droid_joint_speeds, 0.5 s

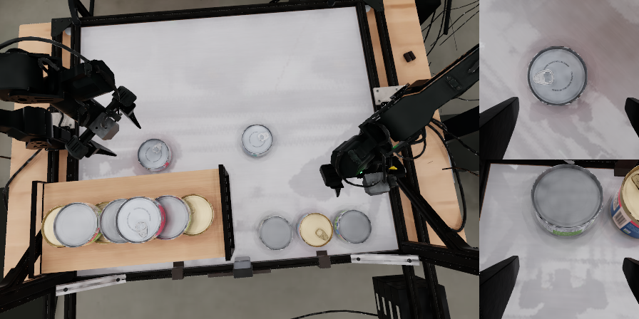R joints 34 73 34 -32 -29 -54, -202 -302 81, -57 -3 -82, -5 100 0, 80. L joints 4 61 43 -53 20 44, -42 239 133, -32 -34 -89, -73 69 0, 78. Camera -231 -22 789, 18 -1 -98, -8 -100 -1

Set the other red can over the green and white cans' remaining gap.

[0.00, 0.00, 0.00, 0.00, 0.00, 0.00, 0.00, 0.12, 0.11, -0.28, 0.35, 0.03, 0.13, 0.01]
